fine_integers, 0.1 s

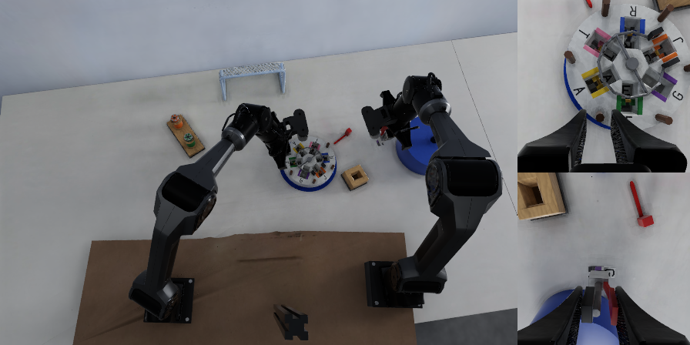R 387 -324 112, 0 0 -100, 99 16 0, 27. L 378 -50 63, 3 -38 -93, -100 -9 1, 24. Camera -11 44 991, 33 -1 -95, -7 -100 -1
38666,-32401,11195,-20338,-23932,68,2740,37784,-5042,6278,21016,-19198,4080,2369

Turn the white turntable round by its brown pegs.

38677,-32398,11211,-20340,-23923,59,2460,36340,-5158,5590,21565,-18630,4349,2368
